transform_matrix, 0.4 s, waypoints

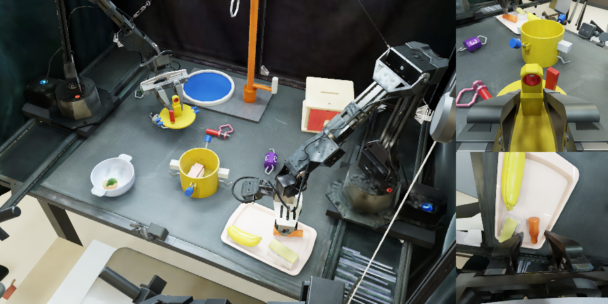R -184 -296 51, -2 4 -100, 97 23 -1, 46. L 53 132 102, -59 -71 -39, -77 64 0, 24. Camera -772 -386 948, 62 26 -74, 39 -92 0
right matrix: -0.225 0.974 -0.022 -0.184 0.974 0.226 0.036 -0.296 0.040 -0.013 -0.999 0.051; gripper: 0.046
left matrix: -0.244 -0.767 -0.593 0.053 -0.298 0.641 -0.707 0.132 0.923 0.004 -0.385 0.102; gripper: 0.024

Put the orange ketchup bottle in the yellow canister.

right matrix: -0.229 0.973 0.006 -0.181 0.973 0.229 0.017 -0.302 0.015 0.010 -1.000 0.022; gripper: 0.045
left matrix: -0.244 -0.767 -0.593 0.053 -0.298 0.641 -0.707 0.132 0.923 0.004 -0.385 0.103; gripper: 0.000
